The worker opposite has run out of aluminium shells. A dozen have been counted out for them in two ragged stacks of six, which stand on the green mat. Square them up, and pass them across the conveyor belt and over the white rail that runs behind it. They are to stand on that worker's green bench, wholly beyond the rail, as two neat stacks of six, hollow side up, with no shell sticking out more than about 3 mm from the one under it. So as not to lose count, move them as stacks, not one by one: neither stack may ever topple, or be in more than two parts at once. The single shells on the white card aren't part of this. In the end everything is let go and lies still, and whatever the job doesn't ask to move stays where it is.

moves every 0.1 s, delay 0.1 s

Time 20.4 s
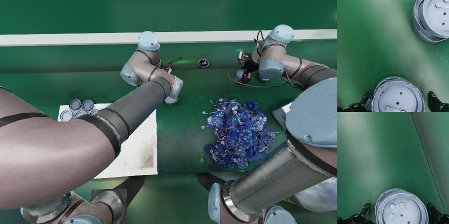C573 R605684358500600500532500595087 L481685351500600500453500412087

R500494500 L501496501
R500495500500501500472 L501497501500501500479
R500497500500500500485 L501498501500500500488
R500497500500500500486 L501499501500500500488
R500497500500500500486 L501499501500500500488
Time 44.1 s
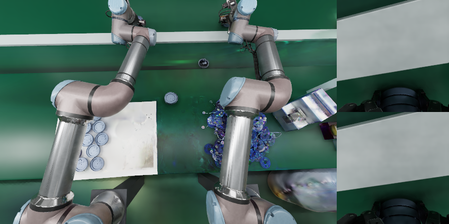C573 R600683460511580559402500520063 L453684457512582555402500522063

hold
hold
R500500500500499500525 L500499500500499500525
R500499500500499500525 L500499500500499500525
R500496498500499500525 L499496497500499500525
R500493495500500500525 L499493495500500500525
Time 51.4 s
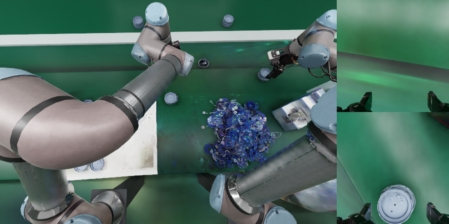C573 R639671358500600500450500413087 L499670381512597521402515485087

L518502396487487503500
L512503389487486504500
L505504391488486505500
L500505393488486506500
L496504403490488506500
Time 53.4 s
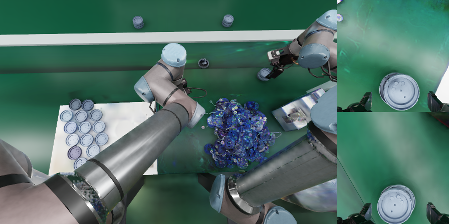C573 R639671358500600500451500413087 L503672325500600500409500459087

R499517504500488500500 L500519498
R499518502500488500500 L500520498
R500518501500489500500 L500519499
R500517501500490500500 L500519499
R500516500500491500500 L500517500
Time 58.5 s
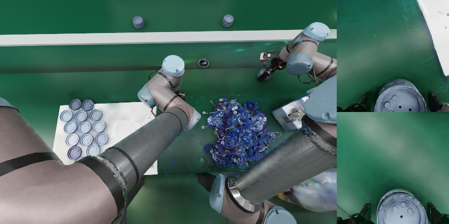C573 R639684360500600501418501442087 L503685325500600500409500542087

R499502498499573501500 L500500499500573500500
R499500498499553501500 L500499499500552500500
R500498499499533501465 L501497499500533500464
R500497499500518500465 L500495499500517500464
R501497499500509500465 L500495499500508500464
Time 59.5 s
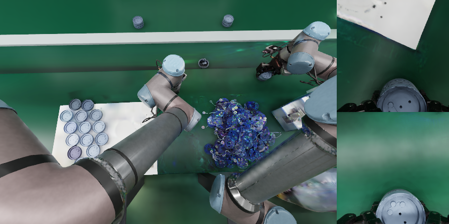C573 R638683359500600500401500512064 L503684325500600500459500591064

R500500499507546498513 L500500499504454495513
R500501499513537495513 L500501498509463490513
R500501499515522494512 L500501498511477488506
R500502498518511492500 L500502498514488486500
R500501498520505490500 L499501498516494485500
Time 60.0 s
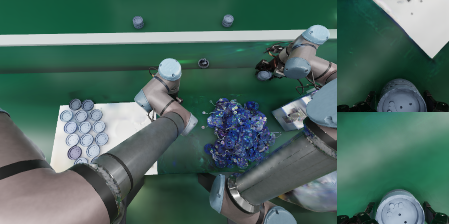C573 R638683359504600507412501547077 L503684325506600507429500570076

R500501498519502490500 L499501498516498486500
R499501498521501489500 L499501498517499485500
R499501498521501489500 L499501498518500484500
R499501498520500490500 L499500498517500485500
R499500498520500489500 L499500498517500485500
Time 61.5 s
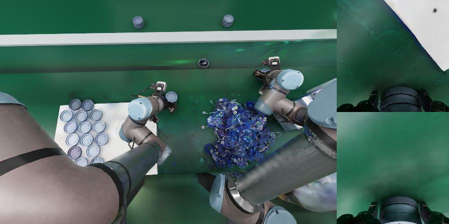C573 R638682359530580552413500550068 L502684324539582543426500567067

R499503499500500500491 L500502499500500500493
R500503499500500500493 L500501499500500500493
R500502500500500500494
hold
hold
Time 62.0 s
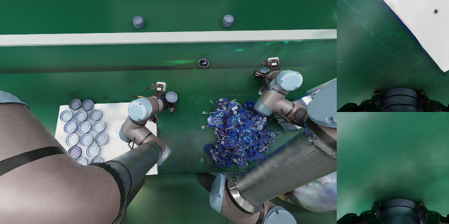C573 R638683358530580552413500550063 L502684324539581543426500567062

hold
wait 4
R500500500499500501525
R500500500499500501525
R500501500493500504525
R500502500487500507525
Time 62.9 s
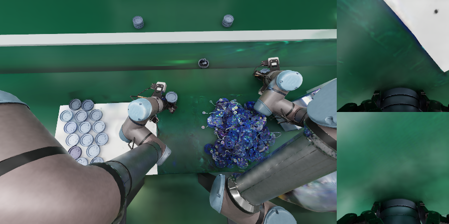C573 R638683358530580552414500550065 L502684324539581543426500567062

R500501501487500507519
R501497502484500509500
R501497502482500510500
R501496502485500508500
R501496502482500510500
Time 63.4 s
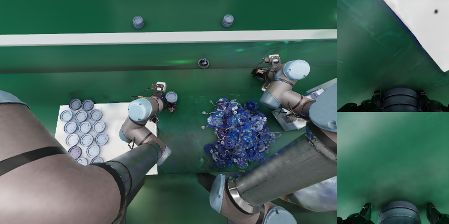C573 R638685358523589539414500550087 L502684324539581543426500567062

R501496502481500511500
R502496502478500512500
R502496502476500513500
R501497502481500510500
R501498501480500511500
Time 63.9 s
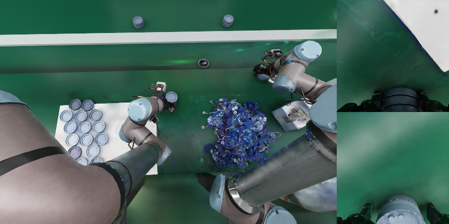C573 R638685359512597520414500550087 L502684324539581543426500567062

R501498501479500511500
R500498501484500509500
R500498501488500507500
R500498501493500504500
R500498501497500502500
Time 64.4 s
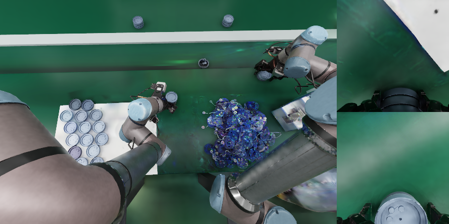C573 R638685359501600502414500550087 L502684324539581543426500567062

R500498501
R500498501
R500498501
hold
hold
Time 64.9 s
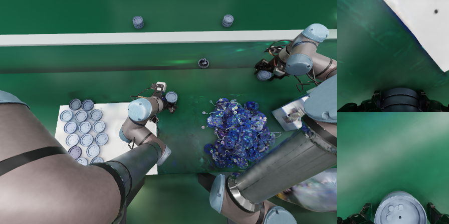C573 R638685359500600500414500550087 L502684324539581543426500567062

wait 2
R500499500500524500500
R500499500500547500500
R500499499500570500500
R500499499500584500500
R500500499500592500500
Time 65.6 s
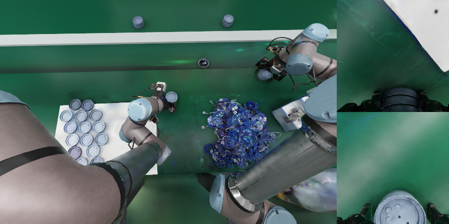C573 R638685359500600500433500575087 L502684324539581543426500567062

R500499499500597500500
R501499500500595500500
R501499500500593500500
R501498500500573500500
R501496500500553500500
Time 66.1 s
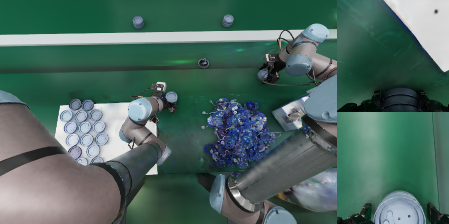C573 R638685359500600500515500599087 L502684324539581543426500567062

R500495500500533500465
R500493500500518500465
R500494500500509500465
R501494500500504500490
R501496500500502500472
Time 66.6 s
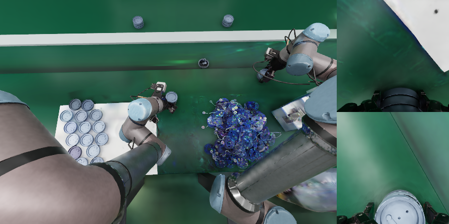C573 R638684359500600500550500587065 L502684324539581543426500567062

R501497500500501500487
R501498500500500500488
R501498500500500500488
hold
hold
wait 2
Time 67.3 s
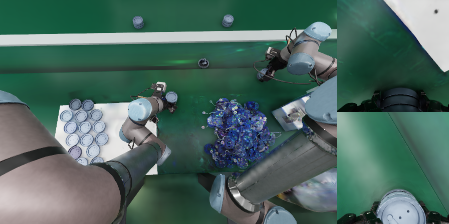C573 R638683359500600500550500587064 L502684324539581543426500567062

hold
R499503500500500500523
R499505500500500500523
R499507500500500500523
R499507500500500500523
R499507499500476500521
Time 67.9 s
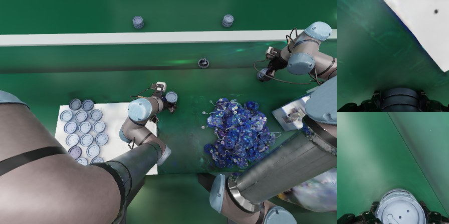C573 R639683359500600500550500587074 L502684324539581543426500567062

R499507499499453500505
R499506499499430500500
R499505499499416500500
R499504499499408500500
R499504499500403500500
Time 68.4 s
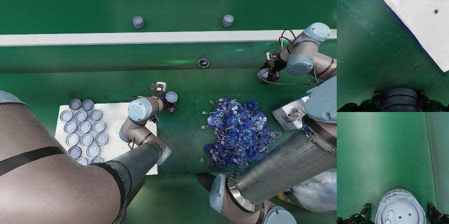C573 R639684359500600500503500600087 L502684324539581543426500567062

R499503499500405500500
R499503499500407500500
R499502499500427500500
R499500499499447500500
R499498498499467500465
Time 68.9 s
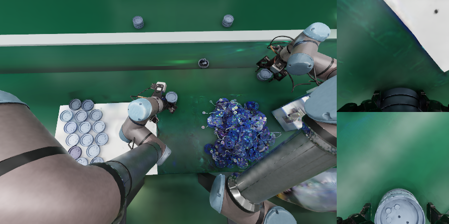C573 R639684360500600500427500568087 L502684324539581543426500567062

R499497498499482500465
R499496500500491500465
R499497500500496500490
R499498500500498500472
R499499500500499500487
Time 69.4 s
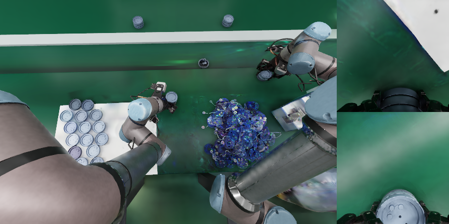C573 R639683359500600500414500550064 L502684324539581543426500567062

R499500500503500499513
R499500500505500497513
R499501500511500494513
R499502499516500491513
R499502499517500491512
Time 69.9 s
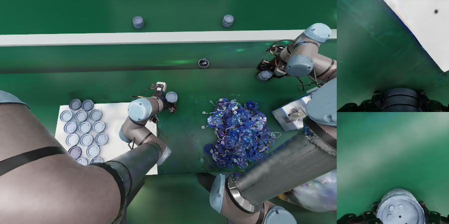C573 R639683359502600504413500550071 L502684324539581543426500567062

R499502498520500489500
R499501498521500488500
R499501498519500490500
R499501498520500489500
R499501497521501489500
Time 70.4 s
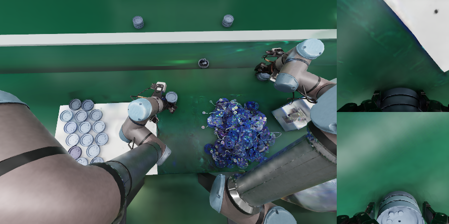C573 R638683359514596524413500550077 L502684324539581543426500567062

R499501497519501490500
R499501497521501489500
R499501497522501488500
R499502497519500490500
R499503497514500492500
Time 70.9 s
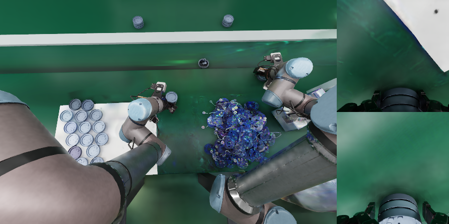C573 R638682359525586544413500550077 L502684324539581543426500567062

R499503497509500495500
R499503497505500497493
R499503498503500499493
R499504498501500500490
R500504498
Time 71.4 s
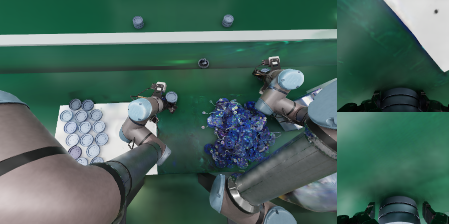C573 R638682359530580552413500550075 L502684324539581543426500567062

R500504498500501500490
R500503499500501500494
R500502499500501500491
R500500500500500500493
R499500500500500500494
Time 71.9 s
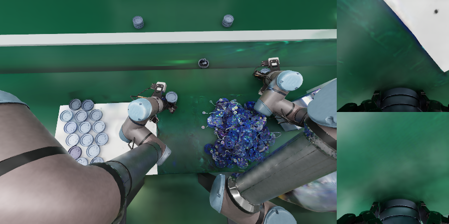C573 R638683358530580552414500550065 L502684324539581543426500567062

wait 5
R499498500 L500499500
R499497500 L500498500
R499497500 L500498500
R499497500 L500498500
R499497500 L500498500
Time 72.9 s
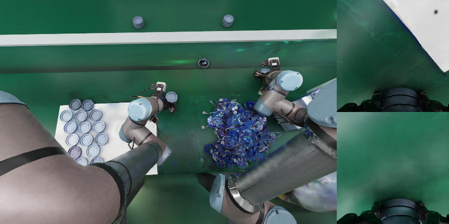C573 R638683358530580552414500550063 L502684324539582543426500567062

R500497501 L500498500
R500497501 L500498500
R500497501 L500498500
R500497501 L500498501
R500497501 L501498501
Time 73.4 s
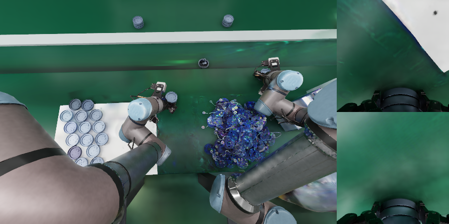C573 R638683358530580552414500550063 L502684324539582542426500567062

hold
hold
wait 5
R500476500 L499476500
R500452500 L499451499
R500453500 L499452499
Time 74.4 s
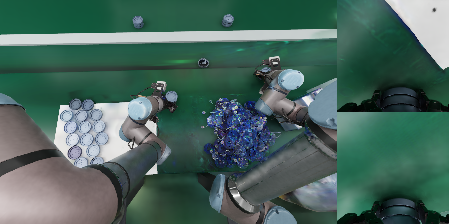C573 R638681358530580552414500550063 L502682324539582543426500567062

R500462500 L499461499
R500476499 L499477499
R500488499 L500488500
R500495499 L500495500
hold
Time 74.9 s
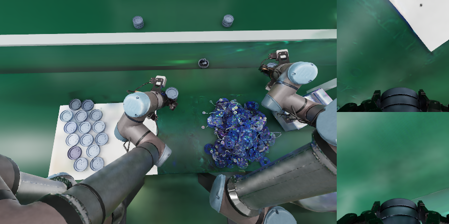C573 R638669358530580552413500550063 L502671324539582543426500567062

R501503500 L500504500
R501505500 L500505500
R501505500 L500505500
R501505500 L500505500
R500505500 L500504500
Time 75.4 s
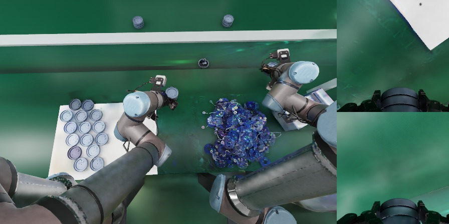C573 R638669358530580552414500550063 L502670324539582543426500567062

R500503500 L500503500
hold
hold
hold
hold
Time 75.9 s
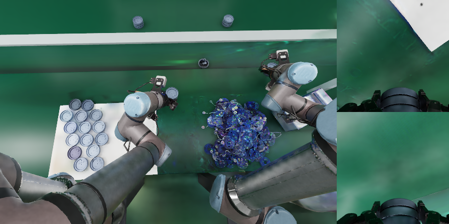C573 R638670358530580552414500550063 L502672324539582542426500567062

hold
hold
hold
hold
R500498500
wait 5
L500500502
L502499509500499500500
L505499519
L508499533500497500500
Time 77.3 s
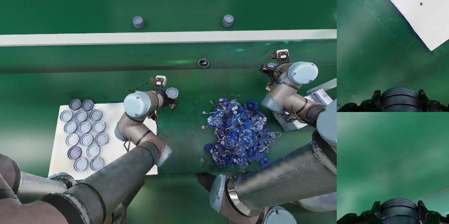C573 R638670358530580552414500550063 L502671324539582543426500567062

L511499547499496500500
L513499561499494500500
L513498574499493500500
L512498587500492500500
L509498598500491500500
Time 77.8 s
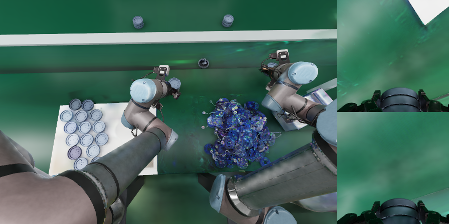C573 R638670358530580552414500550063 L506670339537582544423500564062

L506498607500491500500
L500498615500490501500
L493499621500489501500
L486499624500489501500
L477500626500488500500
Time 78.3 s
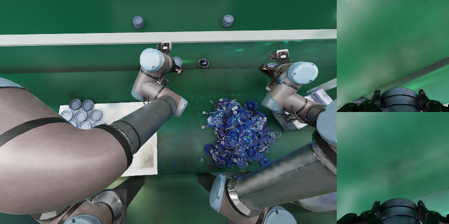C573 R638670358530580552414500550063 L509669371532582548417500556062

L469500626500488500500
L460501623500487500500
L452502619500487500500
L444502613499487500500
L437503606499488500500
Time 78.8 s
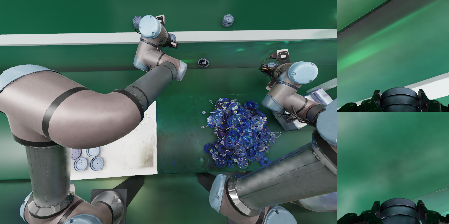C573 R638670358530580552414500550063 L501669408526582551411500545062

L431503597499488500500
L427504588500488500500
L425505578500489500500
L424505567500489500500
L425505558500490500500
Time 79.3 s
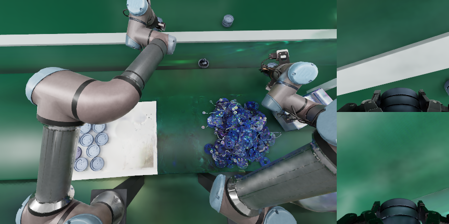C573 R638670358530580552414500550063 L480670440519582554405500532062

L428505548500491500500
L433505539500492500500
L440505531500493500500
L448505524499494500500
L458505517499495500500
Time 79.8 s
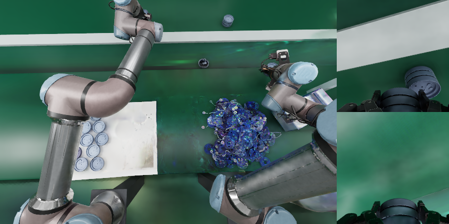C573 R638670358530580552414500550063 L462670453514582556403500525062

L469504511499496500500
L480504507
L488503504
L493503502
L495503501
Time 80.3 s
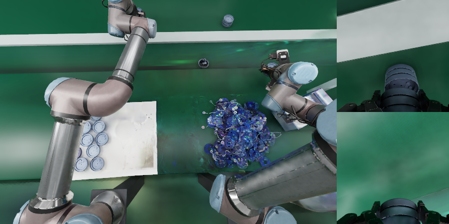C573 R638670358530580552414500550063 L454671457512582556402500521062

L497503500
L497503500
L498502500
L499502500
hold
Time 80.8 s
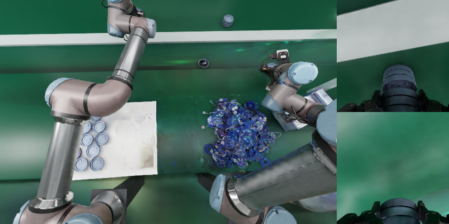C573 R638670358530580552414500550063 L453671457512582556402500521062

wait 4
R500500503
R501500511
R502499523500498500500
R502499538
R503499554499496500500
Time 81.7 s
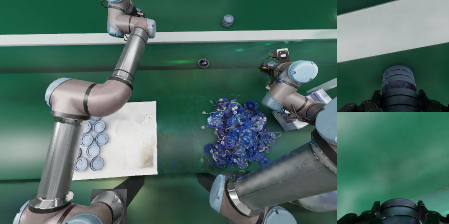C573 R638670361530580552413500550063 L453672457512582556402500521062

R502499569499495500500
R500499582500494500500
R497498593500493500500
R492498602500492500500
R487498609500492500500
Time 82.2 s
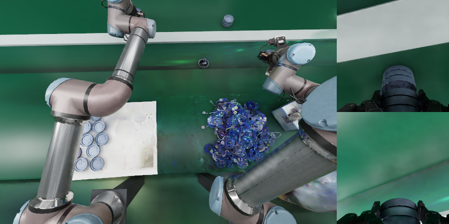C573 R640669385527580554411500545063 L453672457512582556402500521062

R480499612500491500500
R473499613500491500500
R466500611500491500500
R460500607500491500500
R454501601500491500500
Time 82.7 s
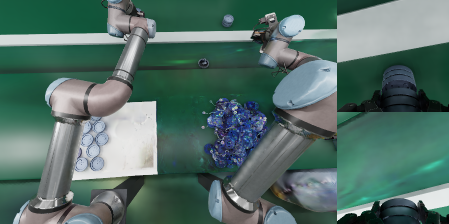C573 R635669415522580556407500537063 L453672457512582556402500521062

R449501593500491500500
R445502584500491500500
R442502575500491500500
R441502565500491500500
R442502554500492500500
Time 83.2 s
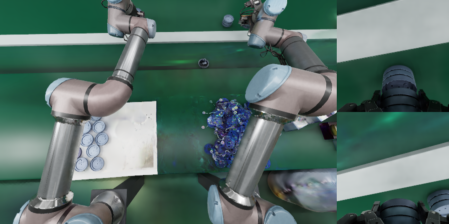C573 R621669443517580558404500528063 L453672457512582556402500521062

R445503545500493500500
R449503535500493500500
R455503527500494500500
R463503520500495500500
R473502513499497500500
